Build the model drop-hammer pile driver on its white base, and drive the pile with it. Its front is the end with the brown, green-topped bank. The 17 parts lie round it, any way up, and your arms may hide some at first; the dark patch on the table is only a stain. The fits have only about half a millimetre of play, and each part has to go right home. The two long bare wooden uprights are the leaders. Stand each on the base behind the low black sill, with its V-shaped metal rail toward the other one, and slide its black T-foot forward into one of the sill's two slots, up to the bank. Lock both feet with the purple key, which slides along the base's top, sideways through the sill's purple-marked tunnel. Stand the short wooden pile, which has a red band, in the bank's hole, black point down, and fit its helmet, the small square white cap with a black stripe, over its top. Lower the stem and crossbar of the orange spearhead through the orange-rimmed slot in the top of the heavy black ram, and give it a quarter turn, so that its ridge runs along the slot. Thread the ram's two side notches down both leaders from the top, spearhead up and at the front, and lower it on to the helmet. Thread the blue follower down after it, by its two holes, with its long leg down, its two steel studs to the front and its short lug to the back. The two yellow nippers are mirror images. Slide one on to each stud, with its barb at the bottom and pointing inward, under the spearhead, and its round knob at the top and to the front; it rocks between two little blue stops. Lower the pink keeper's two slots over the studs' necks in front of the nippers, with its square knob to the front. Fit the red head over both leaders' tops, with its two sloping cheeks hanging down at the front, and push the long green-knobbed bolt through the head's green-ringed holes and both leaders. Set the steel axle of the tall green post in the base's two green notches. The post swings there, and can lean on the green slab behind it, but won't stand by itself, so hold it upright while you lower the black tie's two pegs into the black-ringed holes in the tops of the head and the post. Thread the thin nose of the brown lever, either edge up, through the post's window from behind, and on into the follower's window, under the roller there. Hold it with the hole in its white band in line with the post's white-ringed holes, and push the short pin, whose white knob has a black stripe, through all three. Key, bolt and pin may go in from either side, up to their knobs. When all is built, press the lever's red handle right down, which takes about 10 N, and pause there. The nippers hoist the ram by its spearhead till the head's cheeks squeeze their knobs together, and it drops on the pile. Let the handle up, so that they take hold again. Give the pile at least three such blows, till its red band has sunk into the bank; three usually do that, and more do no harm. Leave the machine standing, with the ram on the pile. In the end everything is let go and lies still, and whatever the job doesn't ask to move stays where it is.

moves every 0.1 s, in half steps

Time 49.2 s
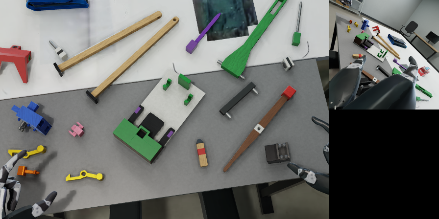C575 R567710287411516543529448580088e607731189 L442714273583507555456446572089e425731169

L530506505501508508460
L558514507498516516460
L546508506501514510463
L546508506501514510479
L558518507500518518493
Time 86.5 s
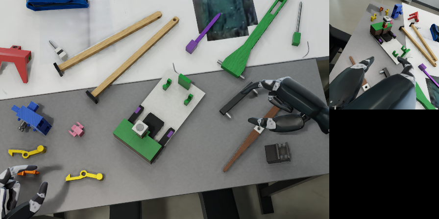C575 R545721310414550491475475594050e616720236 L442714273583507556456446572030e426731169

R574494483512522483500
R562494484509518487500
R563502476506516482500
R571504473504520478500
R563504474504518482500
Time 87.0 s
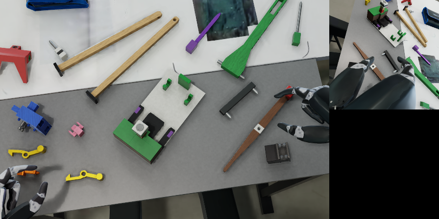C575 R562718306422561511488468594050e625716223 L442714273583507556456446572030e426731169

R548530464489510485500
R536554457475506486500
R534558459473506485500
R528556458473504487500
R522554458475502492500
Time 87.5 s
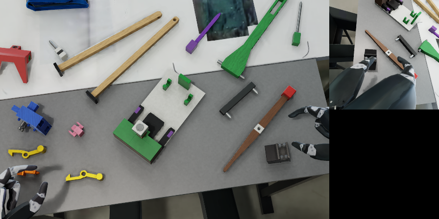C575 R570729298429571504491485598050e630712215 L442714273583507556456446572030e426731169

R518546463478502494500
R513538473482504494500
R508534479486502495500
R506528482488502497500
R505518490492502497500
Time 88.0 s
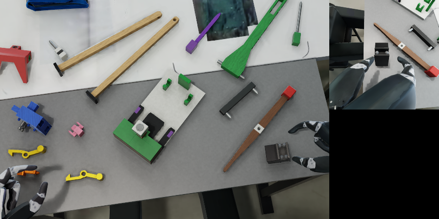C575 R571737292432573497492497600050e631711212 L442714273583507556456446572030e426731169

R501514494
R496514496
R496516496
R492514497
R492514499e500502502
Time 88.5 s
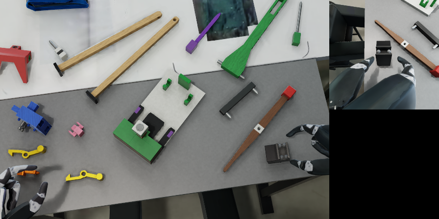C575 R571740291433574496492499600050e631712211 L442714273583507556456446572030e426731169

R490514499e498502504
R496508502
hold
hold
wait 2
R496504500
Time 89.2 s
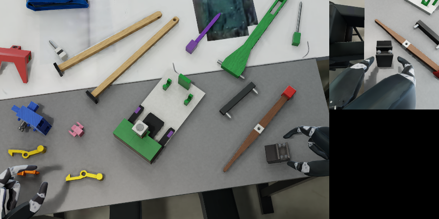C575 R570742291433574496493499600050e630712211 L442714273583507556456446572030e426731169

R492508499
R488512499
R488512499
R488512499
R490512499498498500500
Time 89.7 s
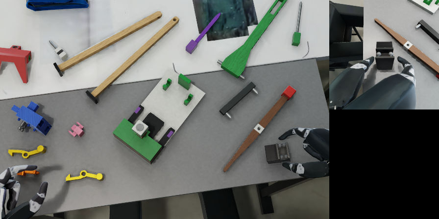C575 R568745291433574495492499600050e629714211 L442714273583507556456446572030e426731169

R494508501
hold
hold
hold
hold
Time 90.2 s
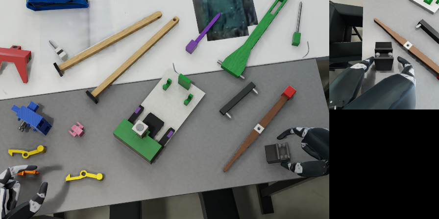C575 R567745291433574495492500600050e629714212 L442714273583507556456446572030e426731169

R498500496500500500460
R499500494500500500460
R501500494500500500470
R500500496500500502469
R500500496500500502469
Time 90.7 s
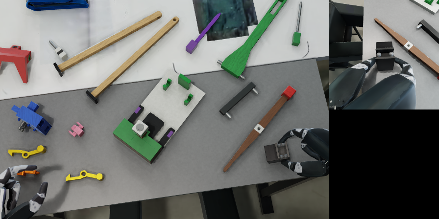C575 R567745291433574495492499600036e629714212 L442714273583507556456446572030e426731169

R500500496500500500469
hold
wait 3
R500476502
R500454504
R486438523514496497490
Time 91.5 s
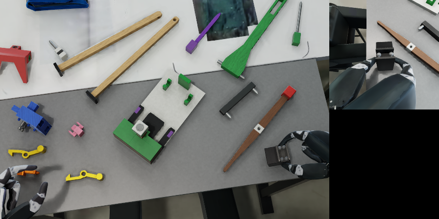C575 R567742289433574494492501600036e629713212 L442714273583507556456446572030e426731169

R472432544531492495490
R475450536524494498490
R464460537528492501490
R453466546536490497490
R441460549540486500490 L521492512502510504535
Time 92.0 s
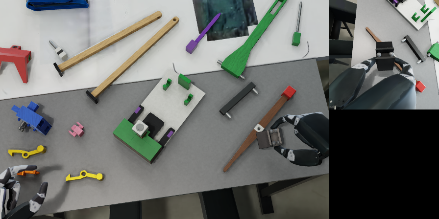C575 R560735298437577507485479597036e627715218 L442714274583507555457446572038e426731171

R435452546540486502490 L542484526505518509535
R436452540538486504490 L559474534509526511517
R437452532536486505490e459532532 L563470536511528513505
R452460524528490505490e464528525 L552474529509522511500
R448460519528488505490 L552470525511524513500
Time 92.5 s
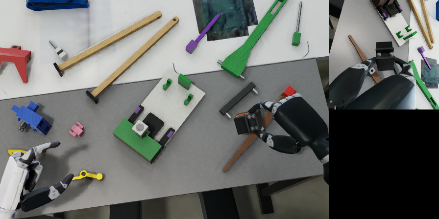C575 R548729304436574520475455586036e620721225 L455708280592511539475439575062e422733183

R440456516532484505490 L560470524510528517500
R453460514526488504490 L546474520509520515500
R449456509528488505490 L548472521511522515500
R439452506534484505490 L558472520512526519500
R426446497535478507490 L564468520514530525500
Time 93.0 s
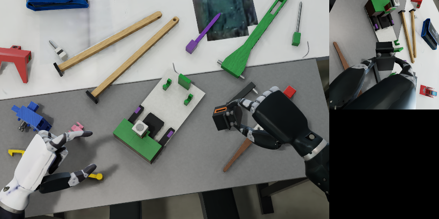C575 R536722305433568528465437569036e615724230 L468703283595522520500432573062e417731197

R424446495535478507490 L561466518516530526500
R452458499524486506490 L537476512510518517500
R452458494523484508490 L533480509510516517500
R445456487529480507490 L541484508512520525500
R455464488522484506490e495488532 L531484507510516517500
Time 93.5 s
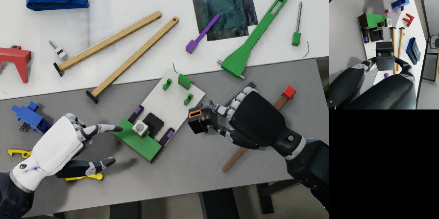C575 R523716302426560530458423548036e610725236 L479699285593537506524428565062e414727213

R455462484522484506490e501482536 L529480507510516517500
R452458479528480505490 L536486505510518525500
R467464489522486504490 L526488506508514519500
R464464481522484506490 L521484508512514521500
R451464469528478507490e498474544 L526488504512516527500
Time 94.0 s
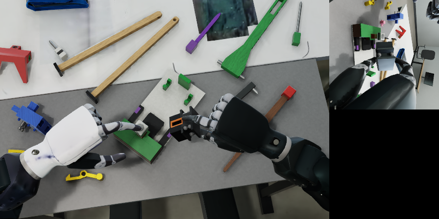C575 R513711296421553529454416529036e608723242 L485697286585552497544430555062e412721224

R460470472520482506490e508466545 L520488504510512519500
R472468481520484504490 L518486506512512521500
R477464486524484504490 L518492506512514527500
R476474480518484504490e503470536 L514488505510510521500
R478478480514486505490e505468537 L509488509512510523500
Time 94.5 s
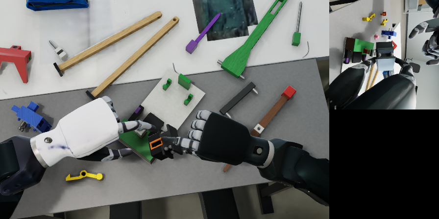C575 R505709288415548522453412510036e608718249 L489695287574567494562435545062e410714235

R483474486516490503490 L509492509513512529500
R490476497512494503490 L507490509512508521500e485454535
R494480499506496503490e510470527 L503486510514506521500e483448535
R498484502e513464527 L499492510513508531500
R503482508 L503496510515510532500
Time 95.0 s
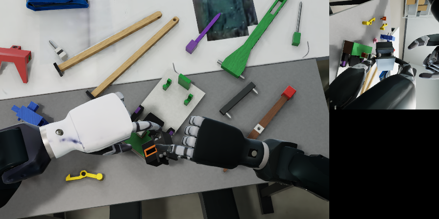C575 R503708286414548520452412505036e609713254 L491694288557582496578447534062e408704243

R505476513506502505490 L505498511515508528500
R502482504 L508506505508504517500
R500492500e510472519 L510508503503502506500
R498494500e512466523 L510512501
R503490506 L510516499e496496500
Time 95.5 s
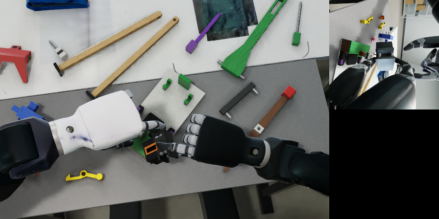C575 R503707286414546520453412504036e611710257 L492695289549587499583454530062e409700248

R503490506 L508516499e494492499
L504514500
R498506498 L500506502
Re505486511
Re503486508
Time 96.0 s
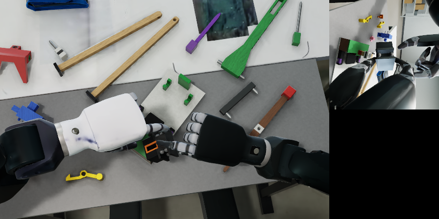C575 R503706287414546521454411503036e611708258 L493698289549587498584454529062e408700247

hold
hold
hold
hold
hold
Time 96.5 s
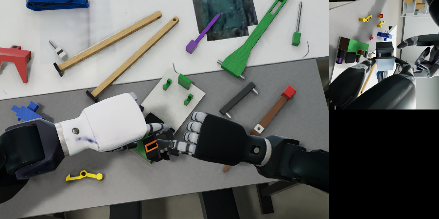C575 R503706287414546522454411503036e611707258 L493698289549587498584454529062e408700247

hold
hold
L502506500
L504512500
L506514501
L504514498
